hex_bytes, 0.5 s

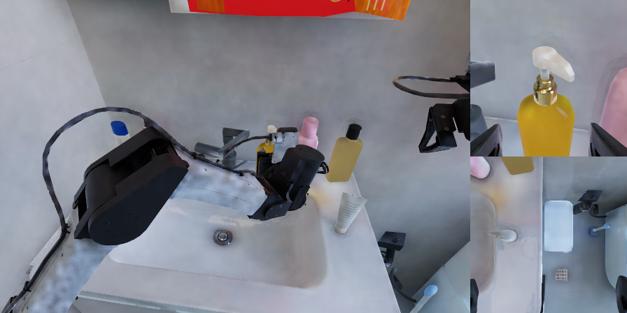R 368 248 327, 5 90 44, 99 0 -10, 98. L 103 402 509, -4 15 99, 100 -1 4, 60. Camera 554, 0 63 77, 100 0 0

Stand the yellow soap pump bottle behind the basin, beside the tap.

80080080080080080000080280EAD38038007FE64A
